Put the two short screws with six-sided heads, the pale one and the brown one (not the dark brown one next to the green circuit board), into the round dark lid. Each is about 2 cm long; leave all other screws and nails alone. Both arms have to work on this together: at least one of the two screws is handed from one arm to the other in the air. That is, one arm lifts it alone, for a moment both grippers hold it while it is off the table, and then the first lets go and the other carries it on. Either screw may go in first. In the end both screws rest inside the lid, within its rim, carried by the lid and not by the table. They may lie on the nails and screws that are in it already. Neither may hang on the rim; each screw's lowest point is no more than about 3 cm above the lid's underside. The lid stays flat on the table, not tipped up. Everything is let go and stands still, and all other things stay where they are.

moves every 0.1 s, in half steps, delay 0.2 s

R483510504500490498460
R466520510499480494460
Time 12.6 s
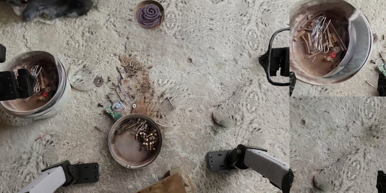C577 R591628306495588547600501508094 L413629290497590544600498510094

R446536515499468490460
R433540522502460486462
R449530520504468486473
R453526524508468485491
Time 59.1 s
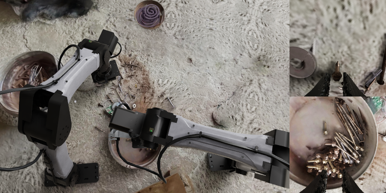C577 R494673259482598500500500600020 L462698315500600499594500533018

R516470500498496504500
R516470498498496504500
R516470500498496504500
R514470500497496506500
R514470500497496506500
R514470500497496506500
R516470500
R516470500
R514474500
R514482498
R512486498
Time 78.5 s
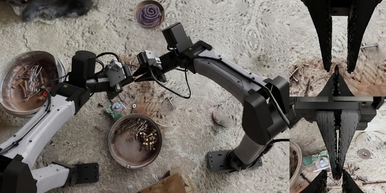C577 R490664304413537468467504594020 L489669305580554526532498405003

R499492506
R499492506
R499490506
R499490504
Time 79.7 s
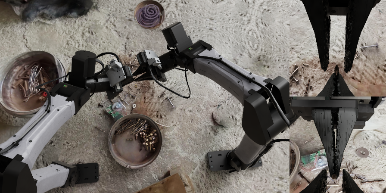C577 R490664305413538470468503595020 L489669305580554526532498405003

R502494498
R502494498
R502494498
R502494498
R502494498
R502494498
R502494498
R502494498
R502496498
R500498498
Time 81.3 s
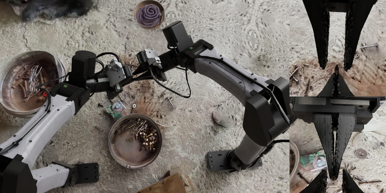C577 R490663305413538470468501595018 L489669305580554526532498405003

R500502500498500500492
R500502500498500500494
R500502500498500500495
hold
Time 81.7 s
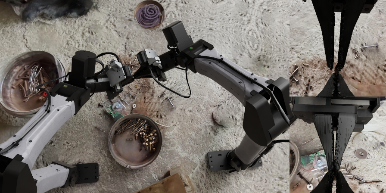C577 R490663305413538470468502595004 L489669305580554526532498405003

hold
hold
hold
R500500500500500500505
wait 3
L502500500500500500518
L500500500500500500518
L500500500500500500511
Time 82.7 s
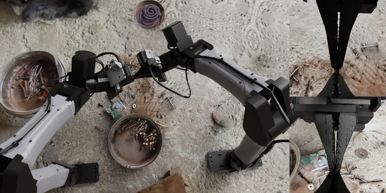C577 R490663305413538470468502595002 L489669305580554526532498405009

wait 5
R516496500 L490500497
R533490498500504498500 L481498493
R524496469501508496500 L469496492
R512504439501514492500 L463494487500498502500
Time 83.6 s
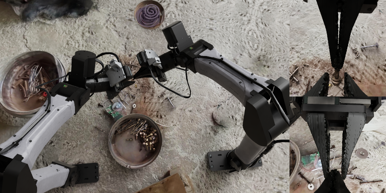C577 R491663304413539469468502595002 L489668305580554526532499405020

R501516432501516490500 L464494479
R484520433505518491500 L472486482498496504500
R476522438507522493500 L478482485496494503500
R480524449505524493500 L483482490493492505500
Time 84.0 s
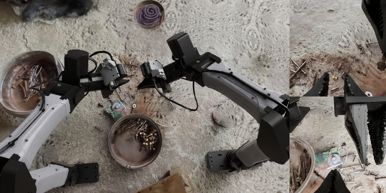C577 R493664292414543472472505596002 L483668306579554529535499406020

R478518451507526493500 L482478500495488505500
R476516453509528493500 L481468510497484508500
R480516455507528495500 L480462516499482508500
R480516453507530495500 L479458520499480508500
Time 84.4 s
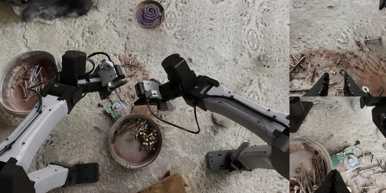C577 R491668279416549478478506597002 L482668305577557528536497407020

R480516455507532495500 L478460517497478508500
R481514457509530495500 L478464515497480508500
R479514457508532497500 L476464515497478508500
R479514459508534497500 L476462515497478508500
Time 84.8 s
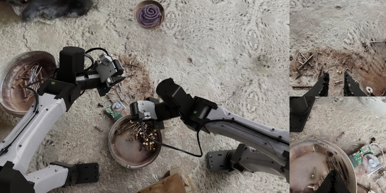C577 R488671265418555484485506599002 L480665308573559533542497409020

R481514461506534497500 L476462515497478508500
R481514461506534497500 L476460517497478508500
R481516463508538499500 L476460517497478508500
R482518465508536499500 L478462515497478508500
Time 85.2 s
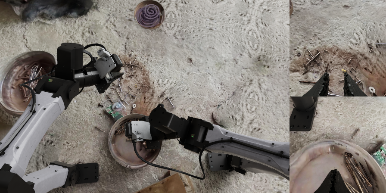C577 R485675253421561491492505600002 L479662311569562536549497413020

R488532484506532503500 L476466513497478508500
R489542507505528505500 L478470511497480508500
R492556517503524504500 L479472509497482508500
R490554513503520506500 L481472508497484506500
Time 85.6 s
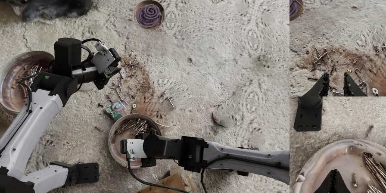C577 R484679244423564498500503600002 L477660314565565540555497416020

R487536508505516509500 L485476506497486506500
R487522510505512511500 L485478504497486506500
R486518514504512513500 L487480504499488506500
R490522515503510510500 L488482502499488504500
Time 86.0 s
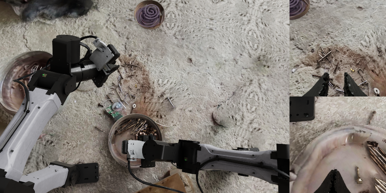C577 R484686243424565502504502600002 L475657315562566543558498419020

R494524515503510508500 L490482503499490504500
R494522513503510508500 L490482503499490504500
R494520513503510508500 L492478503499490504500
R494518513503510506500 L492480503499492504500
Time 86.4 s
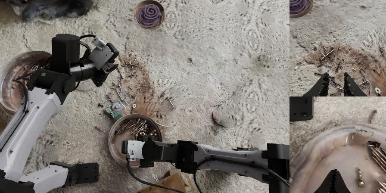C577 R484689244423564502505502600002 L475657316560567544560498420020

R496516514503508506500 L492482501500492502500
R496514512503508506500 L492486501500492502500
R496512512503508506500 L494488499500492502500
R498512512503508506500 L494488499500494502500
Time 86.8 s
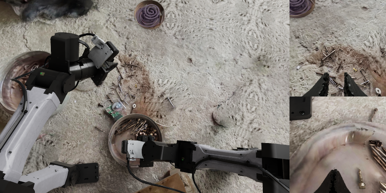C577 R483690244423564503505502600002 L474656316559567544561498421020

R498512512503508504500 L494488499500494502500
R500512512503508504500 L494486499500494502500
R500512512503508504500 L494488499500494502500
R498512512503508504500 L494486499500494502500
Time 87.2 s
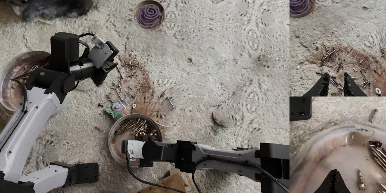C577 R483690244423563503505502600002 L474656316559567544561498421020

R500512512503508504500 L494488499500494502500
R500512512503508504500 L494486499500494502500
R498510512503508504500 L494486499500494502500
R500510512503508504500 L494486499500494502500
R500510512503508504500 L494486499500494502500
R500510512503508504500 L494486499500494502500
R500510512503508504500 L496486499
R500510512503508504500 L496490499
R499508510503508504500 L498492500
R495502507501506506500 L498490500
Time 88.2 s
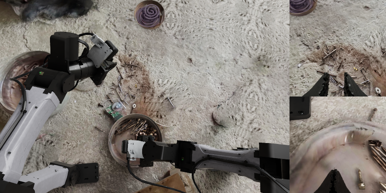C577 R484692244423564504506501600002 L474656316558568545563498422020

R494494503501504506500 L498490498
R494494501 L498490500
R494494501 L500490500
R496496499 L500490500
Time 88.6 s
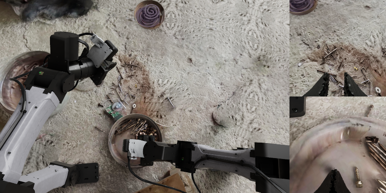C577 R483692245422563506508501600002 L473656316557569545563498423020

R496498499 L500490498
R496498499 L500490500
R496498499 L500490500
R496498499 L500490500
R496498499 L500490500
L500490500
L498490500
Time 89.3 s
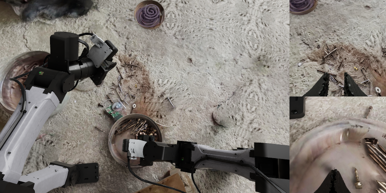C577 R483692245422562507509500600002 L473656316557569545564498423020

L498490500
L500492498
L500492498
L500494498
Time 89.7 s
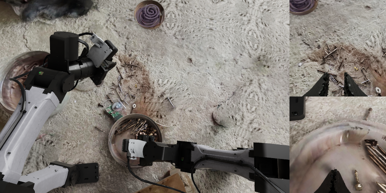C577 R483692245421562507509500600002 L473656316557569545564498423020

L500494500
L500494498
R502500500500498500516 L500494498
R502500500500498500516 L500494500
R502500500500500500510 L500494500
L500494500
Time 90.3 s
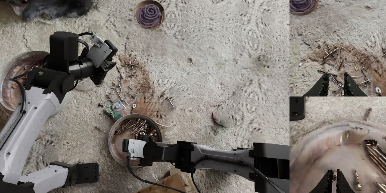C577 R483692245422562507509500600017 L473656316557569545564498423020

L500494498
L500494500
L498494500
L498494500
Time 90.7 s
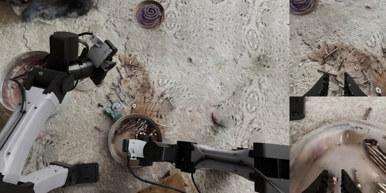C577 R483692245422562507509500600017 L473655316557569545564498423020

R500476500500500498500 L500494498
R500452500499500496500 L500494498
R502412500499502492523 L500494498
R500370500499502492523 L500496498
R530366504498504486511 L500496498
R568390505497506473500 L500496498
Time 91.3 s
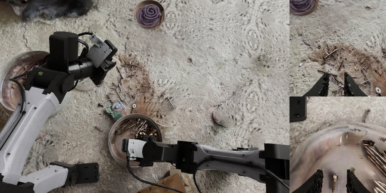C577 R482682246422562507509501600040 L473655316557568545564498423020

R598442505497506463500 L500496498
R602476507495506461500 L500496498
R596494508496506465500
R582494508496506471500
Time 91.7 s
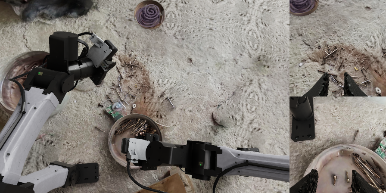C577 R489665245426566507510501599040 L473655316557568546564498423020

R561484510497506479500
R547474510498506486500
R539472509499504490500
R537472511499504494500
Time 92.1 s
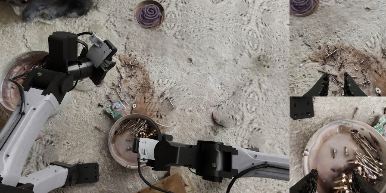C577 R498667245434575507512501599040 L473654316557568546564499423020

R535470511499504494500
R533470510501504496500
R531470508501504496500
R529470508501504496500
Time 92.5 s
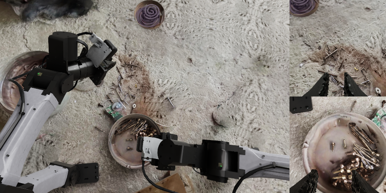C577 R502666246437577507513501599040 L473654316557568546564499423020

R523472509
R519474510
R515474510
R513474510
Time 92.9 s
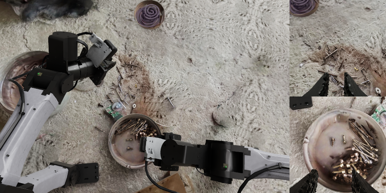C577 R504665245438578508513501599040 L473654316557568546564499423020

R511472507
R511472507
R511472507
R511472507
R511472507
R511472507
R509476507
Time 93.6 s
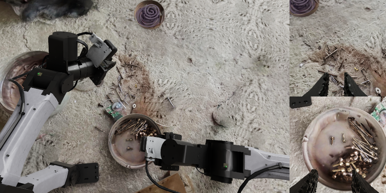C577 R504665246438578508514501599040 L473654316557568546564499423020

R507490505
R506502503
R504504501
R502504500
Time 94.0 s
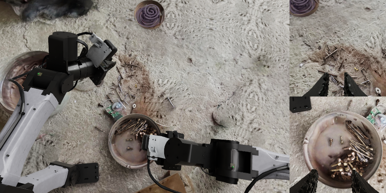C577 R505661246437577509515501599040 L473654316557568546564499423020

hold
hold
hold
hold
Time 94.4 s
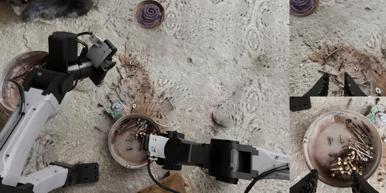C577 R505662247438578509515501599040 L473654316557568546564499423020

hold
hold
hold
hold
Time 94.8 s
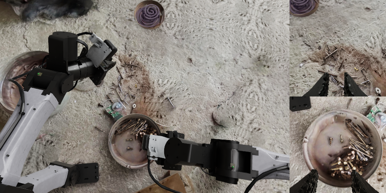C577 R505662247438578509515501599040 L473654316557568546564499423020

hold
hold
hold
hold
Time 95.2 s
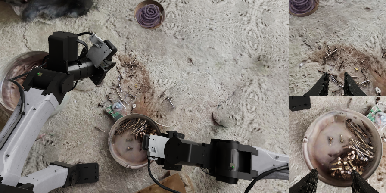C577 R505662247438578509515501599040 L473655316557568546564499423020

done
